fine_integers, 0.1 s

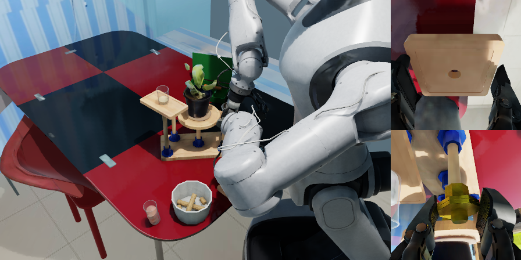R 267 -133 139, 29 5 -96, 8 99 8, 46. L 226 72 31, 0 0 -100, -73 68 0, 88. Camera 308 780 851, 5 -77 -63, -100 -7 0
26749,-13328,13852,1343,28497,933,4567,22642,7186,3129,12557,-28786,-72,8784

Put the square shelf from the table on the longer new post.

26382,-13611,14047,1416,28467,1213,0,22987,7072,4841,12592,-28846,72,7040
